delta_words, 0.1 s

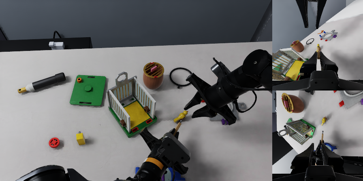R 157 561 341, -51 85 8, 70 47 -54, 24. L 109 640 303, 47 29 83, 71 43 -56, 7. Camera 719, 0 81 59, 100 0 0

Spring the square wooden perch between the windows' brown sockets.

R left 12 up 41 away 5 tipaway 7 cw 2 tipright 1 L left 14 up 19 away 8 tipaway 3 close 7
